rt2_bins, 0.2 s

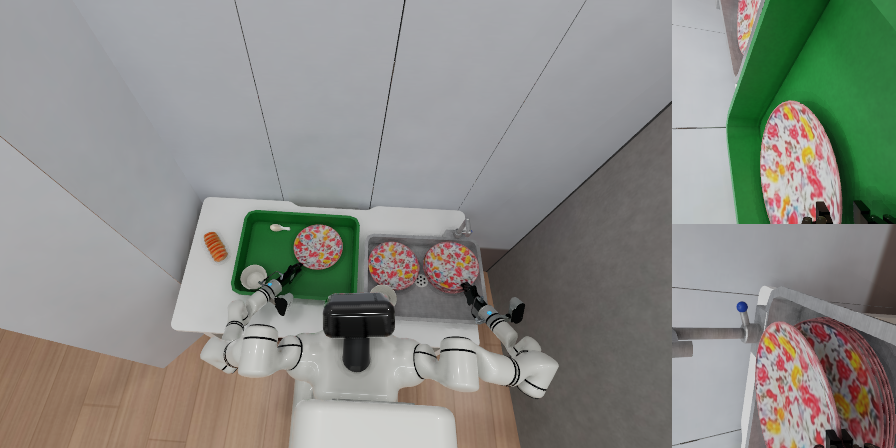R 329 -422 92, 81 33 -49, -46 -18 -87, 2. L 381 226 47, 73 -52 -45, -38 23 -89, 24. Camera -120 48 1435, 46 3 -89, 6 -100 0

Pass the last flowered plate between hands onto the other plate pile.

0 130 131 118 137 124 116 255 134 124 126 128 128 128 152
